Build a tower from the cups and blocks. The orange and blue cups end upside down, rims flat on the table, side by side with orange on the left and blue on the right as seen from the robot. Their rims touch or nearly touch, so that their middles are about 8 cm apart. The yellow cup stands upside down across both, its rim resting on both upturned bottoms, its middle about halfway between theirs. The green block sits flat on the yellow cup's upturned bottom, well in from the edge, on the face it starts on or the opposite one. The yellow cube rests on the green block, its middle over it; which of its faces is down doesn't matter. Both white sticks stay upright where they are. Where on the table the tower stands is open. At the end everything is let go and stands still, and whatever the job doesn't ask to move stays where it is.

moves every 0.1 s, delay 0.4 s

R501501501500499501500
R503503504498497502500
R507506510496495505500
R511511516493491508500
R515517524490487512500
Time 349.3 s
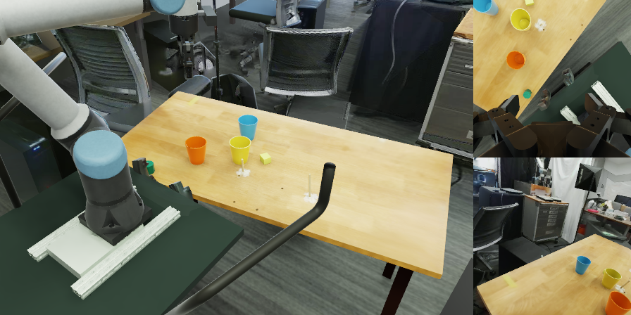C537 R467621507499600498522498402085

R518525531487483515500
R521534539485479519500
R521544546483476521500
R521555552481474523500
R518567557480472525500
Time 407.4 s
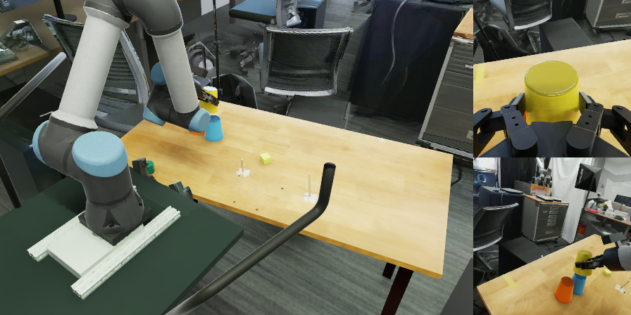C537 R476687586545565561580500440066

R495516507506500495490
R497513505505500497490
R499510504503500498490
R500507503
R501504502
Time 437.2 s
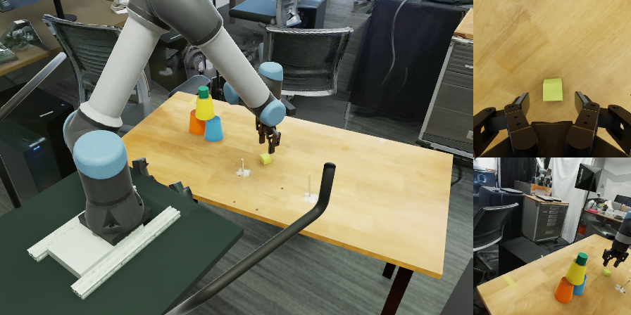C537 R528710542500600500542500409059

R497522498
R497520499
R497518499
R498515499
R498513499
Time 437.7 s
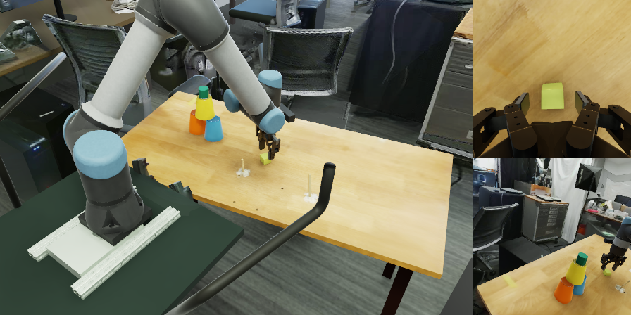C537 R528717542500600500543500410060

R498510498500500501460
R498507499500500501460
R499506499500500500460
R499505499
R499504499500500500460
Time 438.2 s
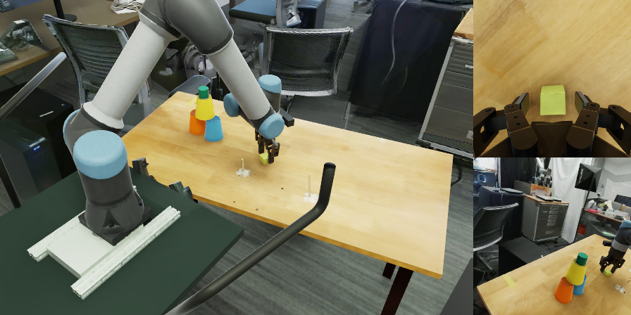C537 R528721542500600500543500410060

R499504498500500500467
R498500498500500501470
R498497498500500501470
R498492498500500501470
R498486498
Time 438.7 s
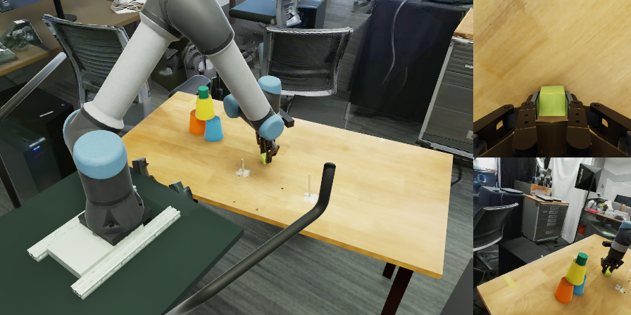C537 R528722542501600500543500410030

R499481498
R499478498
R499478498
R499479498
R500484499
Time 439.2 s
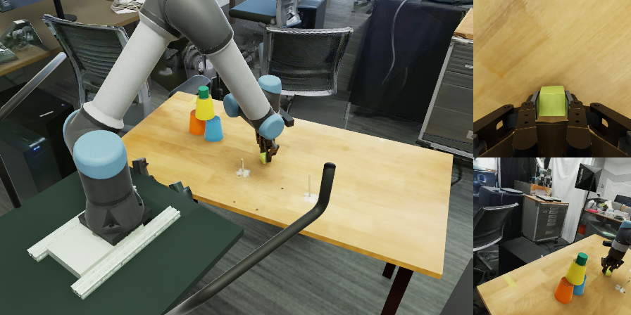C537 R528721542500600500543500410030

R500489499
R500493499
R500495499
R500496499
R500497499
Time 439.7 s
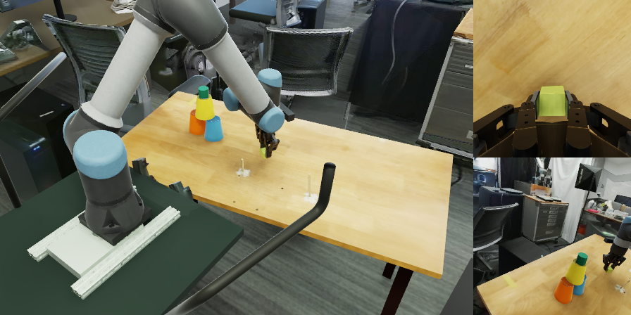C537 R528715542500600500543500410030

hold
hold
hold
hold
hold
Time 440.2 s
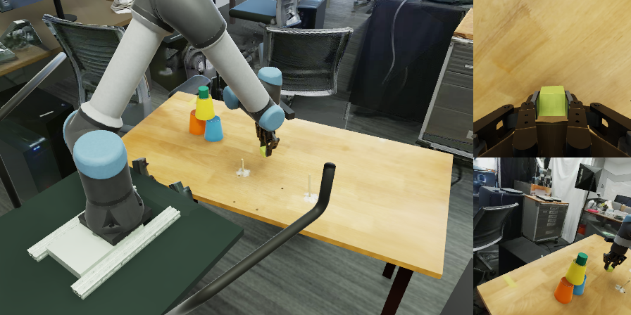C537 R528714542500600500543500410030

R496494509
R483476532
R461448564
R431416596500501500490
R438425584
R412404596
R430427570
R406409576
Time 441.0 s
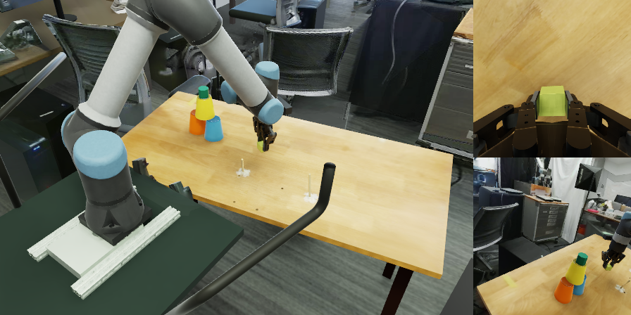C537 R524709548500600500543500410030

R426430555
R406416557
R427436541
R419431538
R429440530
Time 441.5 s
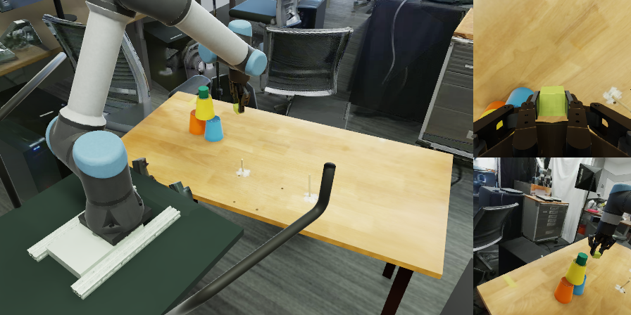C537 R501684573499600500542500409030

R447455521
R465470514
R480483508
R490491505
R495495503
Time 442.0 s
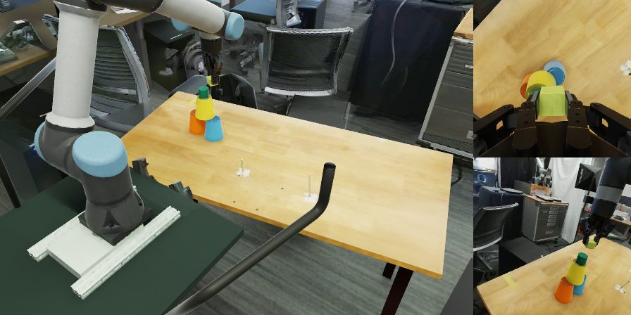C537 R478664585499600500542500409030

R497497503
R498498502
R499498502
hold
hold
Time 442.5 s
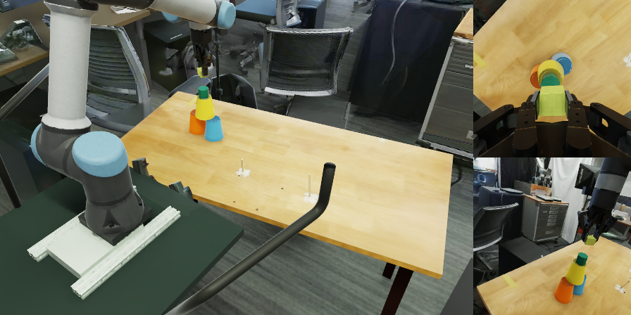C537 R471658588500600500542500409030

hold
hold
hold
R501505499
R500508499
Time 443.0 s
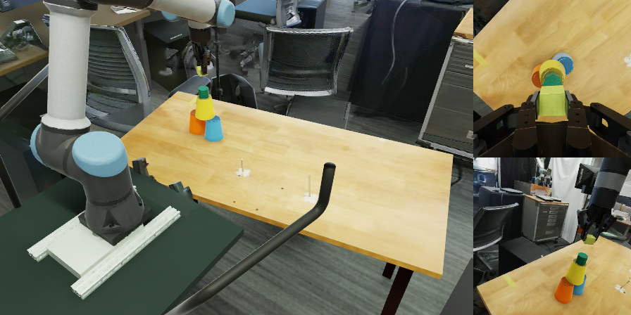C537 R471657588500600500542500409030

R500514498
R500519498
R500518498
R500521498
R500523498
R500520498
R500522498
R500523498
R500520498
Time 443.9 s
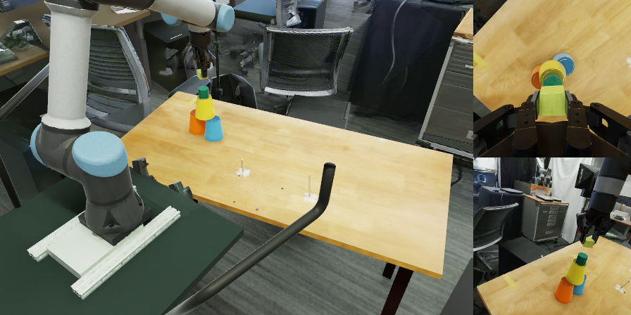C537 R471661588500600501542501409030

R500519498
R500519498
R500517498
R500515498
R500512498
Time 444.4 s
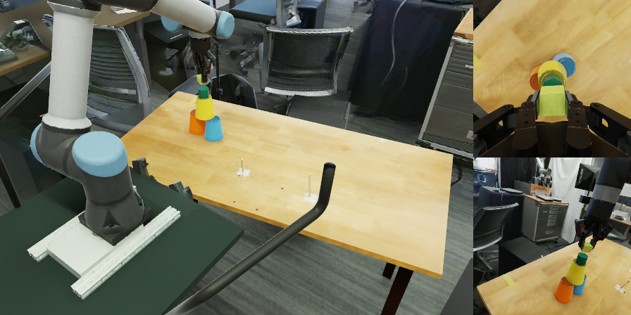C537 R471666588500600501542501409030

R500509498
R500508498499501501535
R500507498499501501535
R501502498499501501535
R501497499499501500535
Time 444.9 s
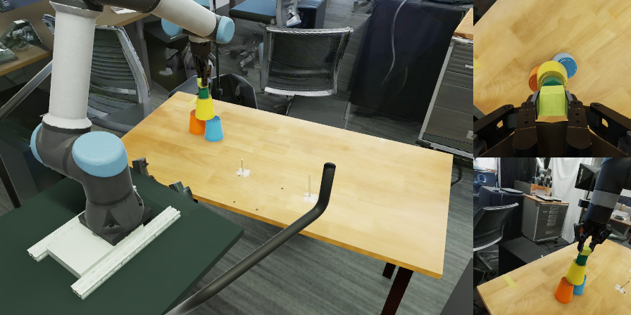C537 R470669588500600501542501409030

R501490499499500500529
R500483500500500500514
R500478500
R500473501
R501471501
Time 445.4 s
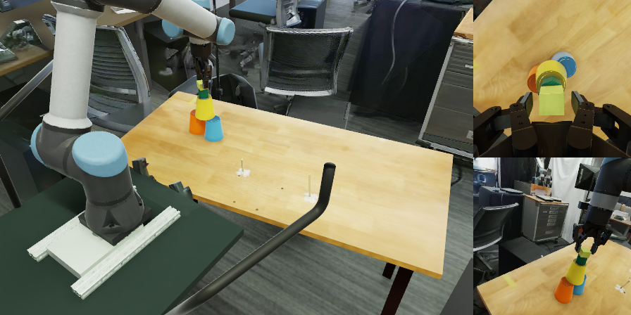C537 R470671587500600500542500409058

R501470501500500500520
R501470501500500500520
R501469501501500500520
R501469501501500499520
R501469501501500499508
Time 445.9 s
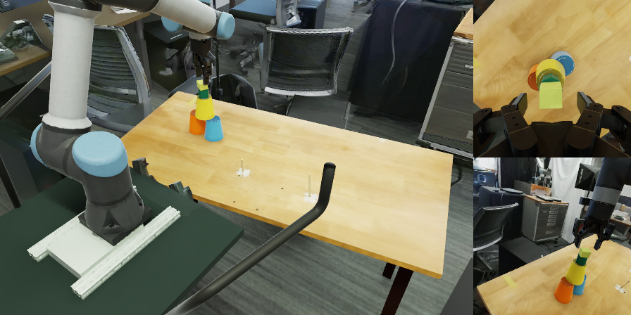C537 R470666587499600499542500409065

R501473501
R501476501
R500482501
R500486501
R500490501
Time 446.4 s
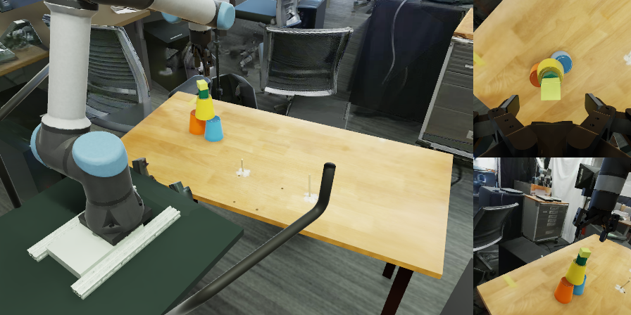C537 R470659587499600499542499409085

R500492501
R500493501
R500494501
R500495501
R500497501
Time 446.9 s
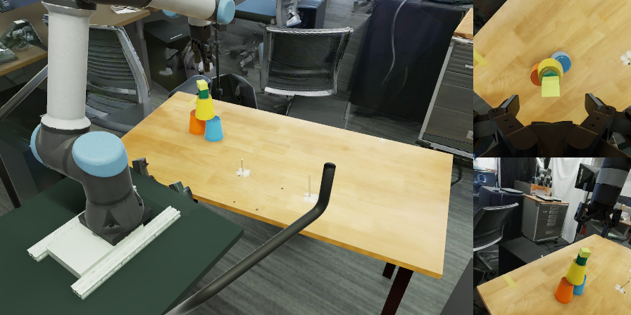C537 R471655587499600499542499409085

hold
hold
hold
hold
hold
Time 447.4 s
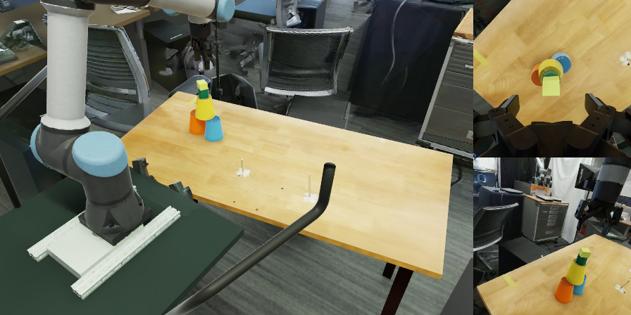C537 R471653587500600500542500409085

hold
hold
hold
hold
hold
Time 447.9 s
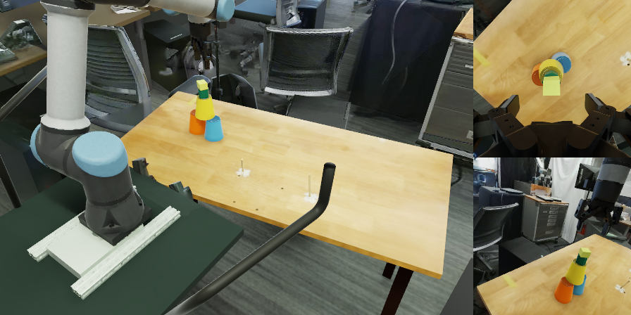C537 R471653588500600500542500409085

hold
hold
hold
hold
hold
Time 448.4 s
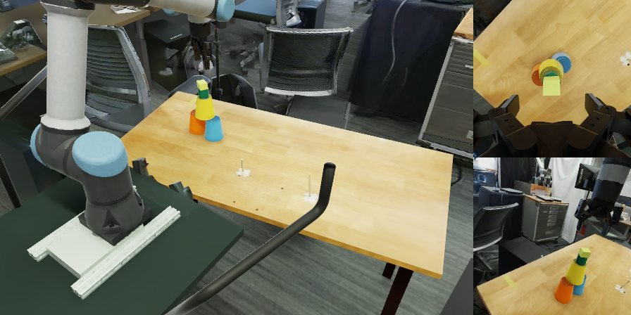C537 R471653588500600500542500409085

hold
hold
hold
hold
hold
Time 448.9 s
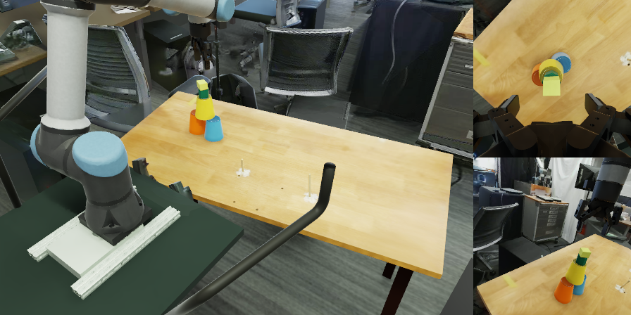C537 R471653588500600500542500409085

done
